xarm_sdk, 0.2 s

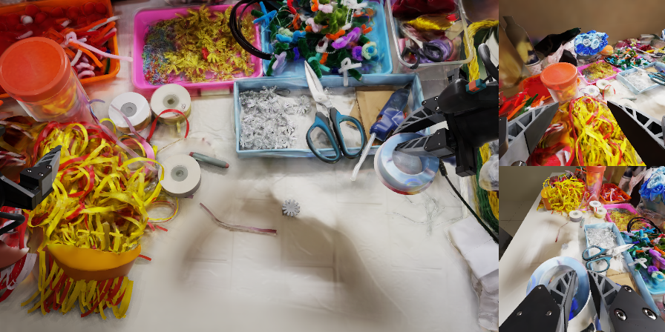R 411 -225 141, 1 68 -74, 100 -1 0, 17. L 361 289 183, 79 -24 -56, -30 -95 -1, 80. Camera 93 -20 812, 37 2 -93, 5 -100 0
right.set_servo_cartesian([411.1, -224.9, 141.1, -179.9, -42.6, 89.2])
right.set_gripper_position(179)
left.set_servo_cartesian([360.6, 289.3, 183.2, -178.6, -55.7, -18.4])
left.set_gripper_position(850)

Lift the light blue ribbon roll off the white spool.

right.set_servo_cartesian([403.8, -233.3, 143.1, -179.7, -41.9, 89.6])
right.set_gripper_position(0)
